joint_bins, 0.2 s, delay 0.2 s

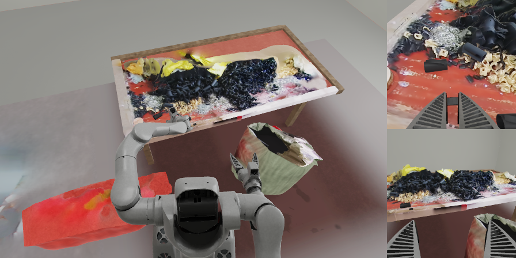R joints -125 5 13 -166 8 -22 8, 349 -272 235, 93 -1 -36, -1 -100 0, 119. L joints -35 10 128 -69 -152 -21 57, 717 137 59, 60 31 -74, 46 -89 0, 19. Camera -194 24 1320, 55 -3 -83, -4 -100 1

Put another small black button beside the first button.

128 128 128 128 128 128 128 252 128 110 138 134 119 125 122 17
